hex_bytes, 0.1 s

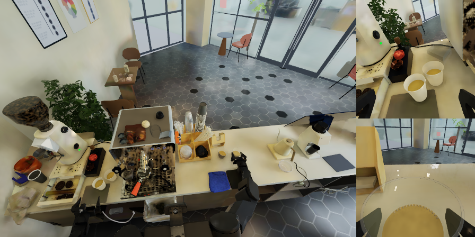R 491 1166 683, -2 7 100, 100 0 2, 75. L -586 987 270, -18 16 97, 95 28 13, 99. Camera 1222, -2 72 70, 100 3 0

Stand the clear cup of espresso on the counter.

80080080080080080040275881485482E80079301A
